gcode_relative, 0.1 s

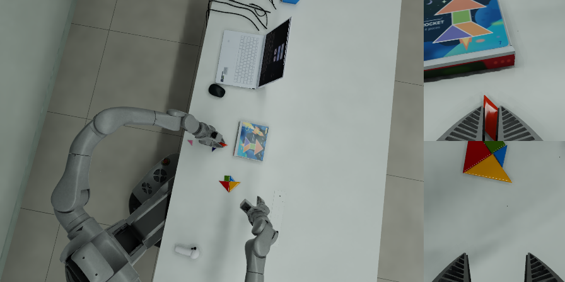R 532 -273 83, 17 14 -98, 97 16 19, 65. L 612 66 21, 26 -50 -83, -89 -46 0, 15. Camera 456 -37 1477, 9 10 -99, 76 -65 0

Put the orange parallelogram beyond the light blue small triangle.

T1 G91 G1 X0.0 Y0.0 Z0.0 A0.0 B0.0 C0.0 S65.4
T2 G91 G1 X-2.2 Y-8.3 Z8.5 A0.2 B0.0 C-1.5 S10.7
